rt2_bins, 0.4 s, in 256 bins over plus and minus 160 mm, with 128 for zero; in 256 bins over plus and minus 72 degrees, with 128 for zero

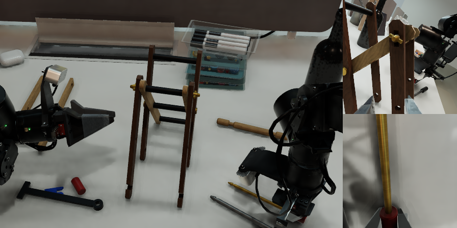R 383 -228 14, -2 -4 -100, 88 -48 0, 16. L 466 105 132, 21 -97 6, -84 -15 52, 28. Camera -28 -56 625, 72 7 -69, 10 -100 0

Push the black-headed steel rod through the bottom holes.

0 128 128 130 128 128 128 168 135 159 117 146 130 152 117
